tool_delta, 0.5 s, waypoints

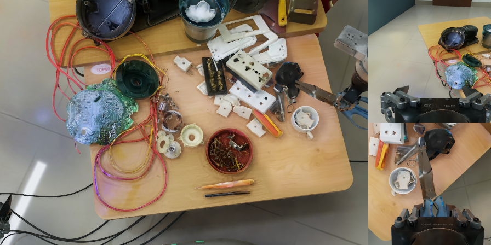R 362 994 349, 2 100 0, 59 -1 81, 46. L -359 825 120, 7 59 80, 99 4 -11, 104. Camera 1073, 0 96 29, 100 0 0

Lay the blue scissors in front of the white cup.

R474349514500502435482
